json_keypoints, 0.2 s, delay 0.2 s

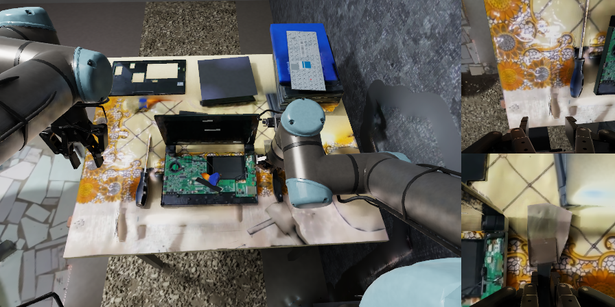R 421 -168 31, 14 -1 -99, -2 -100 1, 19. L 398 298 157, -45 -6 -89, -2 -100 7, 50. Camera 78 -6 753, 48 -5 -87, -6 -100 2
{"right": {"points": [405.1, -166.7, 150.3, 421.8, -148.2, 31.3, 421.1, -187.1, 31.6]}, "left": {"points": [451.8, 304.8, 264.2, 397.4, 263.2, 159.6, 399.0, 333.0, 154.4]}}

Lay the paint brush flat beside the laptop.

{"right": {"points": [405.0, -166.5, 145.8, 421.8, -157.3, 26.9, 421.4, -177.3, 27.0]}, "left": {"points": [451.8, 304.7, 264.2, 397.4, 263.3, 159.6, 399.1, 333.0, 154.5]}}
